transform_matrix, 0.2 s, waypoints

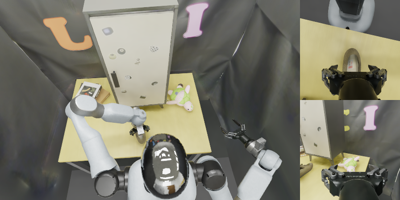R 304 -464 329, 88 37 -28, 39 -92 -1, 102. L 355 95 115, 0 0 -100, -19 98 0, 102. Camera -96 38 1315, 53 -3 -85, -8 -100 -2
right matrix: 0.262 0.386 0.885 0.304 0.100 -0.923 0.373 -0.464 0.960 -0.009 -0.280 0.329; gripper: 0.102
left matrix: -0.981 -0.193 0.001 0.355 -0.193 0.981 -0.002 0.095 0.000 -0.002 -1.000 0.115; gripper: 0.102

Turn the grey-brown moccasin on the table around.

left matrix: -0.981 -0.195 -0.004 0.355 -0.195 0.981 0.002 0.096 0.003 0.002 -1.000 0.108
